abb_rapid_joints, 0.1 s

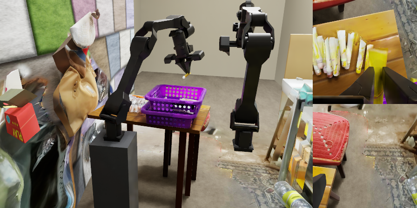R joints -1 71 73 -45 -1 -1, 353 -234 269, 74 0 -67, 0 -100 0, 86. L joints -26 127 130 -77 9 -8, 421 -6 168, 17 -26 -95, -34 -92 18, 6. Camera -917 -84 456, 93 16 -32, 17 -99 0
T_ROB_R: MoveAbsJ [-1.1,70.9,73.4,-44.8,-0.9,-0.6], vmax, fine, tool0;
T_ROB_R: g_MoveTo 86.0;
T_ROB_L: MoveAbsJ [-26.4,126.6,129.6,-77.4,8.8,-8.3], vmax, fine, tool0;
T_ROB_L: g_MoveTo 5.6;

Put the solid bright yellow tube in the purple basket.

T_ROB_L: MoveAbsJ [-28.7,114.6,111.8,-78.7,1.6,-18.5], vmax, fine, tool0;
T_ROB_L: g_MoveTo 0.0;
